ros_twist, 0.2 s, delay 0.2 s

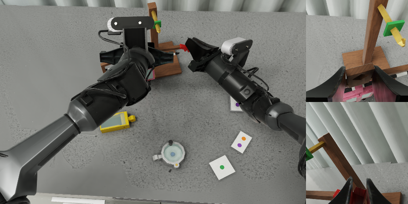R 463 -56 145, 74 67 3, 59 -63 -51, 14. L 414 74 185, 79 3 -61, 3 -100 0, 30. Camera -1 -5 715, 46 7 -88, 6 -100 -4

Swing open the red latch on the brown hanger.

right_twist: {linear: {x: -0.007, y: 0.014, z: 0.030}, angular: {x: -0.84, y: -0.76, z: -0.03}}
right_gripper: {position: 0.012}
left_twist: {linear: {x: 0.000, y: 0.000, z: 0.000}, angular: {x: 0.00, y: 0.00, z: 0.00}}
left_gripper: {position: 0.000}
